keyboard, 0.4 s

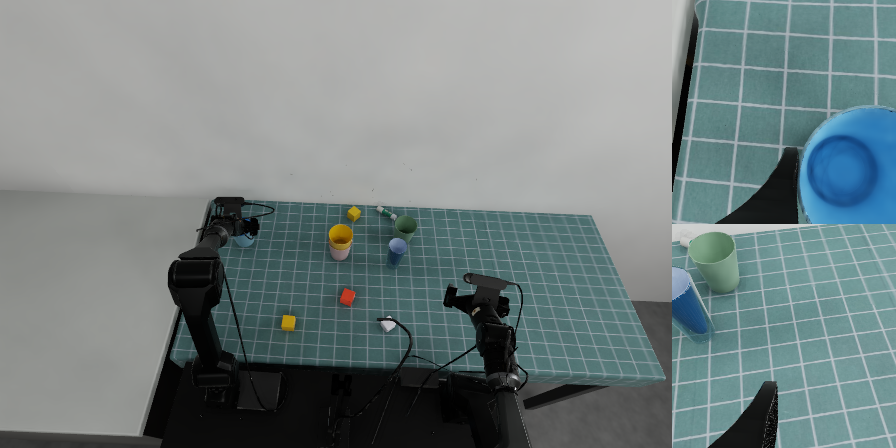R 377 868 392, 15 65 75, 98 0 -20, 99. L -284 989 669, -1 84 55, 100 0 1, 77. Camera 1086, 2 82 57, 100 -3 0

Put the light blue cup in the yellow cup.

L> d64 r72 s13 e8 x11
